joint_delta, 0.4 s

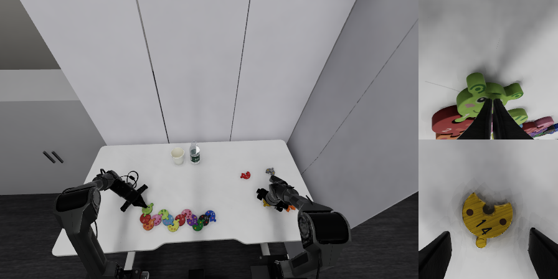R joints 0 94 -41 -14 33 46, 287 -336 40, 23 -12 -97, -60 -80 -4, 68. L joints 13 117 -65 -31 65 -9, 303 268 27, -19 -51 -84, 67 -69 27, 0. Camera -81 -15 880, 69 -4 -72, -5 -100 1

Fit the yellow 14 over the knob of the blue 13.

R501501495497498504499 L498501505507491499500
